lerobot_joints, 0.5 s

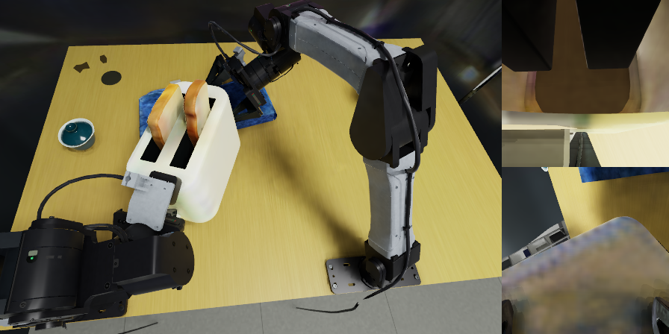R joints 24 127 114 -71 -62 27, 349 4 170, -31 82 -47, -17 -54 -83, 91. L joints -87 61 48 -55 -38 -60, 117 96 155, 63 -25 -73, -33 -94 4, 0. Camera -33 -9 617, 45 -9 -89, -9 -99 5
{"right_j1.pos": 23.6, "right_j2.pos": 127.5, "right_j3.pos": 113.6, "right_j4.pos": -71.0, "right_j5.pos": -61.7, "right_j6.pos": 26.6, "right_grip.pos": 92, "left_j1.pos": -86.5, "left_j2.pos": 61.4, "left_j3.pos": 48.0, "left_j4.pos": -55.0, "left_j5.pos": -37.8, "left_j6.pos": -60.1, "left_grip.pos": 0}

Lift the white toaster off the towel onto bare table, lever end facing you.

{"right_j1.pos": 28.4, "right_j2.pos": 130.0, "right_j3.pos": 106.5, "right_j4.pos": -72.7, "right_j5.pos": -71.4, "right_j6.pos": 19.5, "right_grip.pos": 92, "left_j1.pos": -102.1, "left_j2.pos": 80.5, "left_j3.pos": 51.9, "left_j4.pos": -64.9, "left_j5.pos": -53.3, "left_j6.pos": -82.9, "left_grip.pos": 0}
